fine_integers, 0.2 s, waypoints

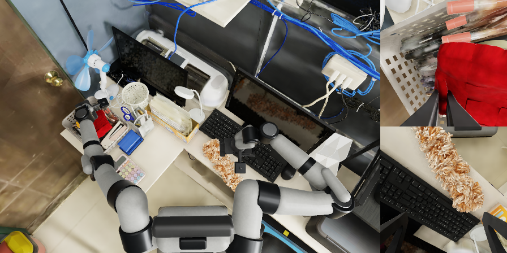R 307 -181 228, -1 0 -100, 1 100 0, 89. L 563 507 105, 27 15 -95, -82 -47 -31, 9. Camera -28 -6 1270, 41 1 -91, -1 -100 -2
30728,-18108,22778,-155,-31318,-44,8909,56276,50745,10469,-24757,14341,-2285,863

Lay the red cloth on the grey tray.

30728,-18108,22778,-156,-31318,-44,8900,56197,49861,9485,-24761,14688,-2240,0
